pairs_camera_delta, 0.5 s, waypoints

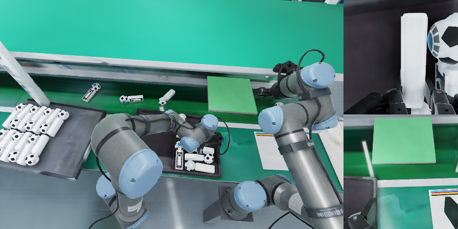R 426 -81 821, 1 10 99, 100 8 -2, 87. L 159 205 1066, -4 56 82, -16 81 -56, 30. Camera 1039, 2 -57 -82

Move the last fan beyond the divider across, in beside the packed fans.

R: grip=+1 | L: position x=+0 y=+2 z=+1 rotation rx=+0.0 ry=+0.3 rz=-0.2 grip=+13
